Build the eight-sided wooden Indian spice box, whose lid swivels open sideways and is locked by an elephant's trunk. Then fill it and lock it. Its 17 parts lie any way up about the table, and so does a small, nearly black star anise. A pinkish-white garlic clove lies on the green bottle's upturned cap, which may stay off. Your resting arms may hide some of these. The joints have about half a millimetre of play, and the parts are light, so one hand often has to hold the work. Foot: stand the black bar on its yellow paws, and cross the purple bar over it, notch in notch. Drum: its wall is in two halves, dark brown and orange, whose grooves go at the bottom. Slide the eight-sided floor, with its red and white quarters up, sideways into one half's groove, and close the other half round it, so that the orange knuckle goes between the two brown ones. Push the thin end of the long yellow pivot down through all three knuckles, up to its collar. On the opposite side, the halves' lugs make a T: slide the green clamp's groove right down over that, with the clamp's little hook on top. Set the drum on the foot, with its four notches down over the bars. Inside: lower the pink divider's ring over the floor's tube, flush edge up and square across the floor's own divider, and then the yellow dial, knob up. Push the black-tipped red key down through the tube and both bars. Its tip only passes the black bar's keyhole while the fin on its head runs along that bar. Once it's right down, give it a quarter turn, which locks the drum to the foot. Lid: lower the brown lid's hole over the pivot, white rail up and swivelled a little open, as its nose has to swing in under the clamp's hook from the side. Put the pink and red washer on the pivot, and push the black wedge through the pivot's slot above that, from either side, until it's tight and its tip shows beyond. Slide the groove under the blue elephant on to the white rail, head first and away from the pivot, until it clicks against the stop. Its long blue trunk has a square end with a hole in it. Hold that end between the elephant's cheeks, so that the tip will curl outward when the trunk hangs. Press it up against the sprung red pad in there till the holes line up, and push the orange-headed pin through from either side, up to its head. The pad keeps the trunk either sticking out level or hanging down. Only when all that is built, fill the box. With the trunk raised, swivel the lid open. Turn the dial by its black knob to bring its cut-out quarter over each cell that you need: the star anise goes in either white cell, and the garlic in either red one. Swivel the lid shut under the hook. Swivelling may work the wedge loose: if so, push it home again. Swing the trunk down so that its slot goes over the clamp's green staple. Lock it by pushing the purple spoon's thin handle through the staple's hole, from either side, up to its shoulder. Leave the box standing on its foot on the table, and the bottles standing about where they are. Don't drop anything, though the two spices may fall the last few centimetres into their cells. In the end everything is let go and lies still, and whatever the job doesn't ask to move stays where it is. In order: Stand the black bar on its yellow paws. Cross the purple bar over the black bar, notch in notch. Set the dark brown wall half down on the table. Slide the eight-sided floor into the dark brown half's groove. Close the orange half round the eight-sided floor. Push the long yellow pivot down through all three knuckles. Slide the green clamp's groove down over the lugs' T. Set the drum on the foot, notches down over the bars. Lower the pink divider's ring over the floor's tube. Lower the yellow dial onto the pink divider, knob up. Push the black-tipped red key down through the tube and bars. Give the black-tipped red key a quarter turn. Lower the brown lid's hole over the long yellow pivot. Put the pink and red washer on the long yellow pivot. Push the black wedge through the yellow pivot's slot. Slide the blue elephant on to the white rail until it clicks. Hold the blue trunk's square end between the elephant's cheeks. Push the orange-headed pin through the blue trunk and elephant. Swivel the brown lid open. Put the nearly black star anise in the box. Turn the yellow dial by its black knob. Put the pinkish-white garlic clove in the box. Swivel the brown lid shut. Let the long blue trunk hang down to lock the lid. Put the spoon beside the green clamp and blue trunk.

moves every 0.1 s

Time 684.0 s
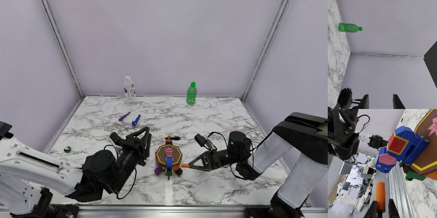C540 R525636330403507479498592539011 L488603341543492590487401497031

R501507496
R501505497
R501503498
hold
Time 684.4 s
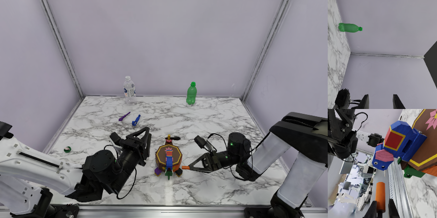C540 R526637330403508478499593537011 L488603341543492590487401497031

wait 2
L508502509501499508500
L517504519503499516500
L524505526504499523500
L527501533505498525500
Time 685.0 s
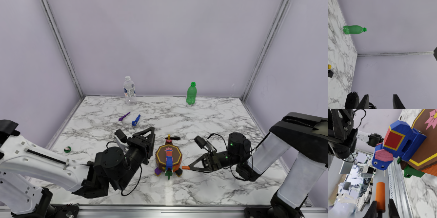C540 R526637330403508478499593537011 L492605345543497590502400495031

L525502535505499527500
L524505536504499528500
L521508537503500529500
L519509538502500529500
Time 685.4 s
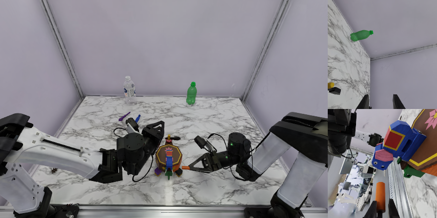C540 R526637330403508478499593537011 L500608355542506590528404492031

L516510539501501530500
L514511541501501530500
L510513542500501530500
L507514543499501529500
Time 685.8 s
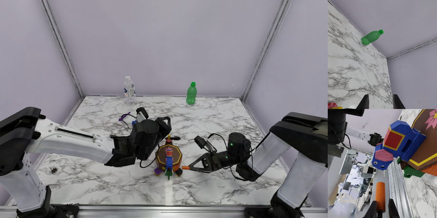C540 R526637330403508478499593537011 L504613367540518590555417492031

L503515543498502529500
L501515544497503528500
L497516544496503528500
L494516544496504528500
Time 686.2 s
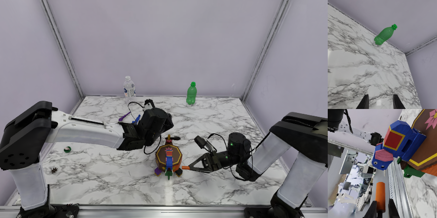C540 R526637330403508478499593537011 L505620379536533587575434494031

L490517543495504528500
L487518543494505527500
L489510531495503519500
L486510530494504519500
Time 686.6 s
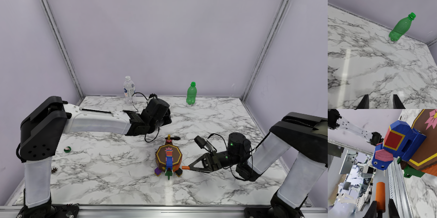C540 R526637330403508478499593537011 L502628390530548583589454494031

L483511530493504519500
L487505528495503515500
L480508531494503516500
L476511531492504517500
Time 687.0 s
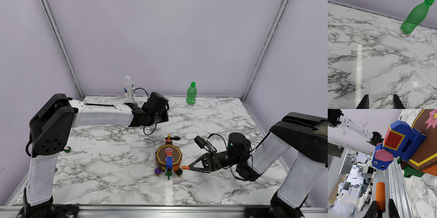C540 R526637330403508478499593537011 L498633398525559577595469493031

L481506526494504514500
L475508529493504514500
L471511527491505515500
L476507524492504512500
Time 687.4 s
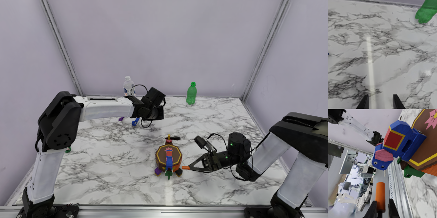C540 R526637330403508478499593537011 L492638405519570569598483490031

L471508525490505513500
L467510523489506513500
L472506520490505511500
L465509519488506511500
